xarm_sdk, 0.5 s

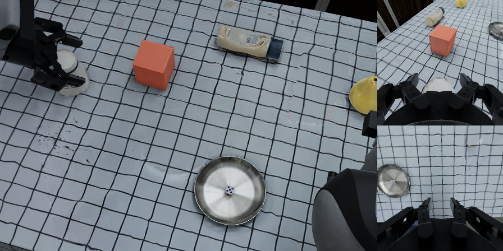R 359 -222 172, 0 0 -100, -3 -100 0, 40. L 551 323 64, 31 -68 -67, -91 -41 0, 85. Camera 124 -24 844, 41 11 -91, 27 -96 0
right.set_servo_cartesian([359.3, -221.7, 171.9, 179.9, 0.1, -1.5])
right.set_gripper_position(398)
left.set_servo_cartesian([550.6, 322.9, 64.1, -179.8, -48.2, -65.7])
left.set_gripper_position(846)

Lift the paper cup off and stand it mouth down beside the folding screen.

right.set_servo_cartesian([359.2, -221.8, 171.8, 179.8, 0.2, -1.4])
right.set_gripper_position(396)
left.set_servo_cartesian([528.3, 369.3, 126.0, -180.4, -47.9, -65.5])
